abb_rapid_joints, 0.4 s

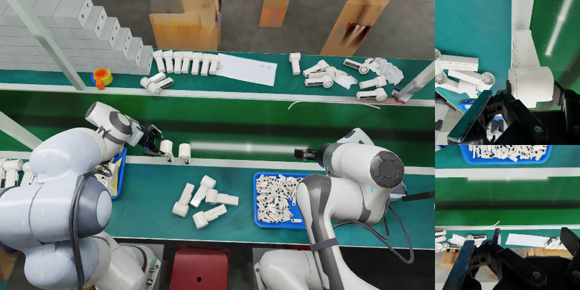R joints -1 -63 -8 -159 -4 127 -7, 355 -340 405, 50 2 -86, -2 100 1, 88. L joints -36 1 43 -138 -46 125 128, 470 222 161, 1 -57 -82, 100 1 1, 58. Camera 11 -21 1114, 45 0 -89, 3 -100 2
T_ROB_R: MoveAbsJ [-0.9,-62.9,-8.3,-158.7,-3.5,126.5,-6.6], vmax, fine, tool0;
T_ROB_R: g_MoveTo 88.0;
T_ROB_L: MoveAbsJ [-36.3,1.3,42.5,-138.1,-46.4,124.9,128.2], vmax, fine, tool0;
T_ROB_L: g_MoveTo 58.3;

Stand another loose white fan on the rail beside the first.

T_ROB_L: MoveAbsJ [-36.8,1.8,42.7,-138.3,-46.9,125.8,128.8], vmax, fine, tool0;
T_ROB_L: g_MoveTo 17.8;
